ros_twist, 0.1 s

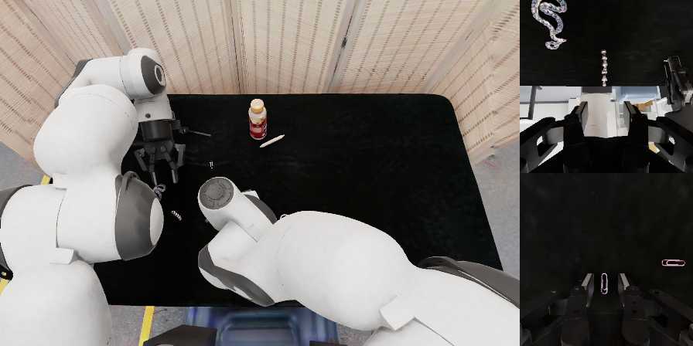R 392 120 19, -1 0 -100, -90 -44 1, 30. L 488 313 138, -83 -21 -52, 22 -97 4, 42. Camera 237 12 857, 38 5 -92, 11 -99 -2

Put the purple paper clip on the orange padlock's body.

right_twist: {linear: {x: 0.000, y: 0.000, z: 0.000}, angular: {x: 0.00, y: 0.00, z: 0.00}}
right_gripper: {position: 0.030}
left_twist: {linear: {x: 0.000, y: 0.000, z: 0.000}, angular: {x: 0.00, y: 0.00, z: 0.00}}
left_gripper: {position: 0.042}
